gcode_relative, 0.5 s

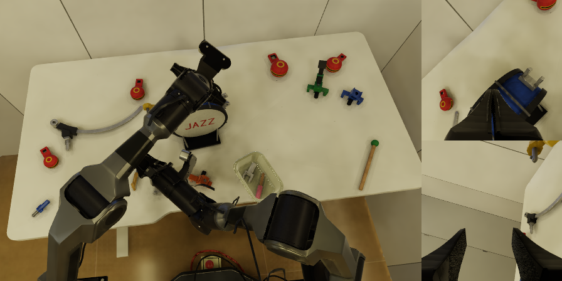R 294 142 179, 70 71 10, 26 -12 -96, 54. L 460 -24 225, 63 -11 -77, -54 -77 -33, 0. Camera -7 -15 868, 43 -3 -90, -7 -100 -1

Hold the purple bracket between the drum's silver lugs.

T1 G91 G1 X-15.6 Y40.4 Z0.7 A-10.9 B-12.7 C13.2 S54.4
T2 G91 G1 X0.2 Y-0.2 Z-0.3 A0.1 B0.1 C0.0 S0.0
